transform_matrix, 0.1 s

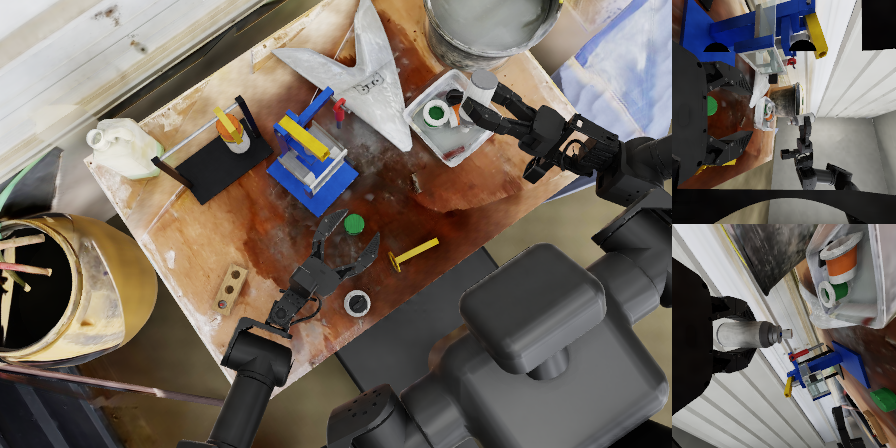R 382 -248 246, 90 44 2, -40 81 43, 50. L 309 56 140, 30 -94 -18, -95 -31 0, 74. Camera 226 175 1210, 10 -7 -99, -57 -82 0
right matrix: -0.175 -0.404 0.898 0.382 0.390 0.809 0.440 -0.248 -0.904 0.427 0.016 0.246; gripper: 0.050
left matrix: 0.054 -0.952 0.301 0.309 -0.170 -0.305 -0.937 0.056 0.984 -0.001 -0.178 0.140; gripper: 0.074

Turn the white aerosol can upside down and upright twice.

right matrix: -0.076 -0.424 0.902 0.388 0.268 0.863 0.428 -0.255 -0.960 0.274 0.048 0.257; gripper: 0.008
left gripper: 0.075
